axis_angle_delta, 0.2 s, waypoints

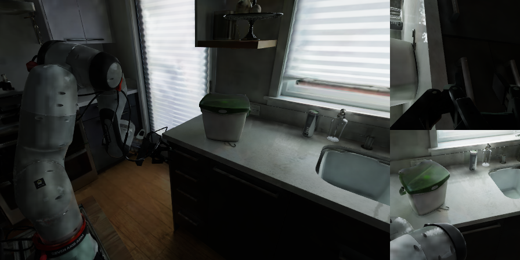R 521 140 -21, 76 -51 -41, -42 9 -90, 44. Camera 27 -575 548, 61 66 -44, 73 -68 -1

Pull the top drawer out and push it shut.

position: 2.1 0.7 -1.3; rotation: -0.54 -0.58 0.61 5.5; gripper: 4.4
